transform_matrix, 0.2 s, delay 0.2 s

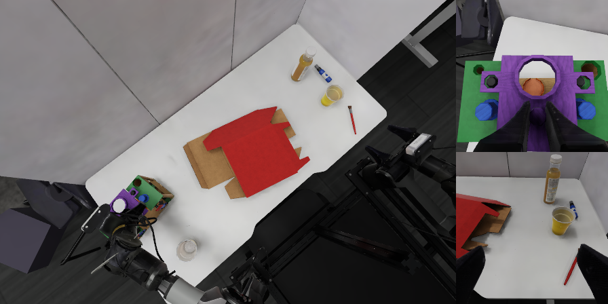R 117 -310 237, 88 3 -48, 4 -100 1, 100. L 428 468 231, 46 10 -88, 24 -97 2, 16. Camera 280 197 948, 15 -13 -98, -62 -78 1
right matrix: 0.477 0.036 0.878 0.117 0.026 -0.999 0.027 -0.310 0.879 0.010 -0.477 0.237; gripper: 0.100
left matrix: 0.853 0.238 0.465 0.428 0.217 -0.971 0.098 0.468 0.474 0.018 -0.880 0.231; gripper: 0.016

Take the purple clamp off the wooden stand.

left matrix: 0.854 0.189 0.485 0.451 0.173 -0.982 0.079 0.440 0.491 0.016 -0.871 0.261; gripper: 0.000
